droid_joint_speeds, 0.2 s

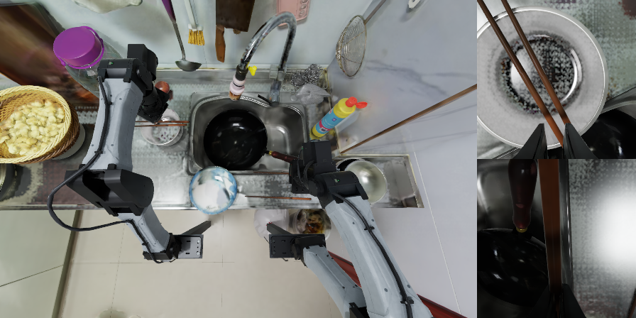R joints 7 72 53 -55 -1 99, 253 -196 112, 27 5 -96, -96 3 -27, 6. L joints 1 126 126 -81 -13 -63, 459 274 154, 15 22 -96, 90 -43 5, 14. Camera 151 0 704, 25 -1 -97, 0 -100 1

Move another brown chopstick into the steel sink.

[0.39, 0.38, -0.46, 0.43, 0.01, 0.22, 1.00, -0.05, -0.36, -0.33, 0.09, 0.39, 1.24, 0.71]
